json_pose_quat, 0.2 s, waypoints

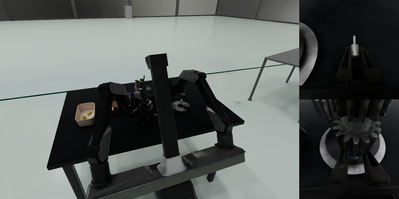R 431 -33 56, 18 93 -31, 98 -19 0, 22. L 296 -31 20, 26 -86 -45, -96 -29 1, 14. Camera -512 246 680, 81 -25 -53, -29 -96 0
{"right": {"position": [0.431, -0.033, 0.056], "rotation": [0.372, -0.626, -0.515, -0.452], "gripper": 0.022}, "left": {"position": [0.296, -0.031, 0.020], "rotation": [0.317, 0.687, -0.502, 0.419], "gripper": 0.014}}

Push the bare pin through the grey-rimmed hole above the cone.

{"right": {"position": [0.430, -0.035, 0.052], "gripper": 0.000}, "left": {"position": [0.305, -0.034, 0.060], "rotation": [0.298, 0.703, -0.466, 0.447], "gripper": 0.000}}
